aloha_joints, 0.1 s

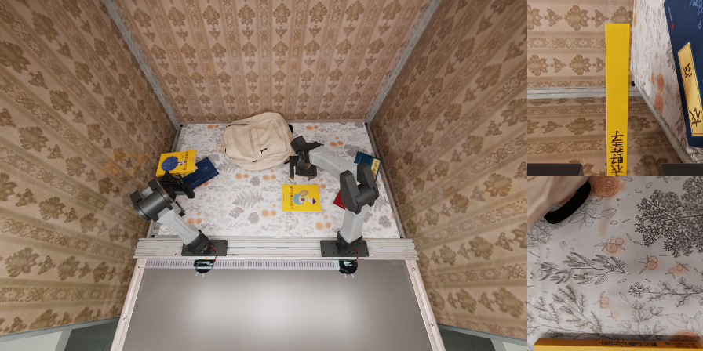R joints 27 107 79 -50 6 27, 317 -141 61, 24 1 -97, -1 -100 -1, 74. L joints 44 106 18 79 42 95, 335 520 98, 99 3 -12, -12 -1 -99, 12. Camera -171 4 956, 50 4 -87, 1 -100 -4
[0.774, 1.844, 0.314, 1.377, 0.736, 1.660, 0.16, 0.474, 1.871, 1.386, -0.865, 0.108, 0.476, 1.00]

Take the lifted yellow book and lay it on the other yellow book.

[0.728, 1.608, 0.283, 1.129, 0.690, 1.639, 0.00, 0.403, 1.724, 1.270, -0.740, -0.039, 0.540, 1.00]
